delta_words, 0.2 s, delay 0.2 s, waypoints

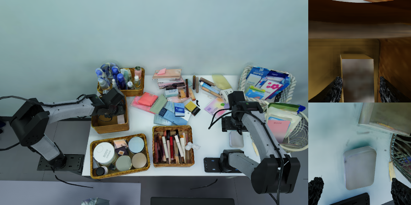R 411 856 305, 32 95 3, 94 -32 -11, 85. L -169 913 424, 22 91 34, 95 -28 14, 46. Camera 950, 1 89 46, 100 -2 0

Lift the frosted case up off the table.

R right 10 down 10 near 8 tipnear 3 ccw 2 tipright 3 open 1 L left 21 up 59 near 3 tipaway 1 ccw 3 tipleft 1 open 1
